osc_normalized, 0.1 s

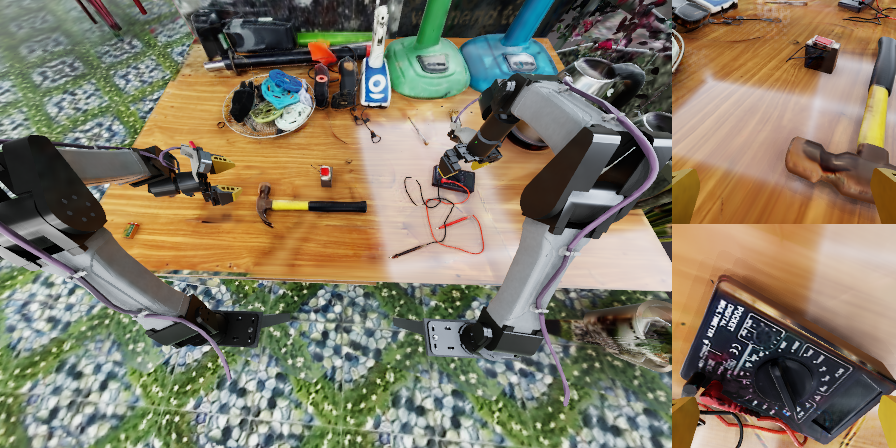R 460 -351 57, -1 2 -100, 32 -95 -2, 93. L 398 324 88, 40 -86 -32, -90 -43 1, 89. Camera 54 2 572, 39 4 -92, 4 -100 -2

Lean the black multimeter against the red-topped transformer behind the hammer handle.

[0.000, 0.000, 0.000, -0.002, 0.001, -0.322, -1.00, 0.000, 0.000, 0.000, 0.000, 0.000, 0.000, -0.93]
